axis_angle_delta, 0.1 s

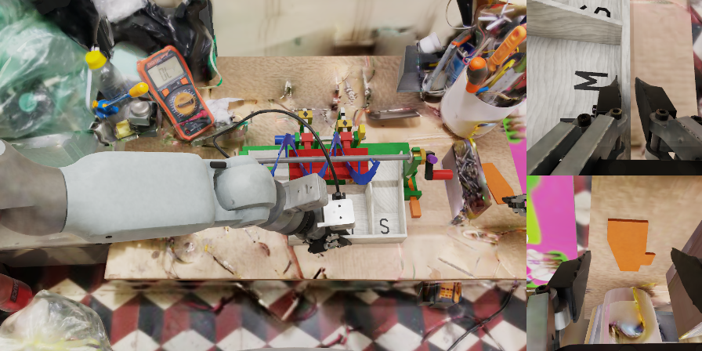R 449 -433 52, 49 9 -87, -19 98 0, 62. L 372 -106 25, 2 -63 -78, -100 -3 0, 13. Camera 103 46 844, 44 1 -90, 1 -100 -1

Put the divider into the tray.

right rotation: 0.41 -0.30 0.86 0.1; gripper: 6.3
left position: 0.0 -0.1 0.0; rotation: 0.84 -0.54 0.10 0.3; gripper: 2.1
